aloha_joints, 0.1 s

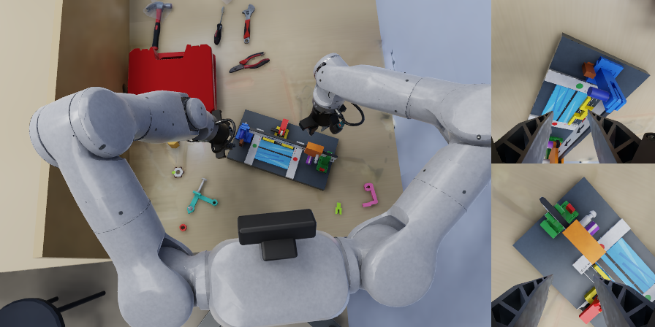R joints 27 -49 -49 -97 -28 -59 32, 380 -208 162, -14 1 -99, -35 93 6, 38. L joints -37 -75 73 -107 90 6 20, 381 43 150, 4 -46 -89, 100 0 5, 33. Camera 22 50 1057, 30 -3 -95, -10 -99 0
[-0.641, -1.307, 1.272, -1.862, 1.579, 0.100, 0.355, 0.39, 0.463, -0.853, -0.861, -1.698, -0.496, -1.031, 0.560, 0.46]

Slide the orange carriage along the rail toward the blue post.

[-0.618, -1.404, 1.205, -1.824, 1.547, 0.071, 0.368, 0.41, 0.611, -0.965, -1.091, -1.720, -0.699, -1.039, 0.261, 0.47]
